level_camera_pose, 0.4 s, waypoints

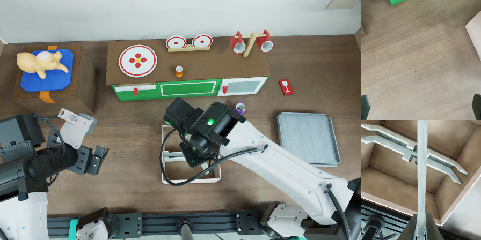R 58 604 124, 0 100 0, 90 0 44, 4. L -239 562 138, 18 87 46, 93 0 -36, 92. Camera 791, 0 94 35, 100 0 0
R515651281500600500590500544004 L440641284518587546593500464092

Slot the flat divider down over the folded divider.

R512657281500600499593501536000
